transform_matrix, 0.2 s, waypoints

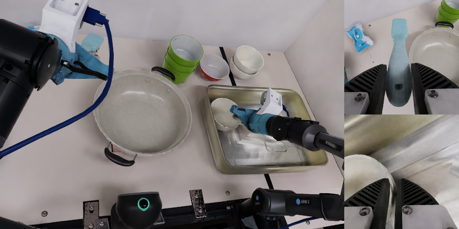R 286 -337 47, 60 -11 -79, -42 -89 -20, 9. L 273 174 300, 64 -26 -72, -37 -93 0, 30. Camera -107 193 734, 48 -35 -80, -18 -94 30
right matrix: 0.683 -0.419 0.598 0.286 -0.450 -0.887 -0.108 -0.337 0.576 -0.195 -0.794 0.047; gripper: 0.009
left matrix: 0.669 -0.375 0.642 0.273 -0.267 -0.927 -0.263 0.174 0.694 0.005 -0.720 0.300; gripper: 0.030

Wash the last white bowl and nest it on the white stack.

right matrix: 0.687 -0.425 0.590 0.283 -0.456 -0.884 -0.105 -0.337 0.566 -0.197 -0.801 0.073; gripper: 0.000
left gripper: 0.000
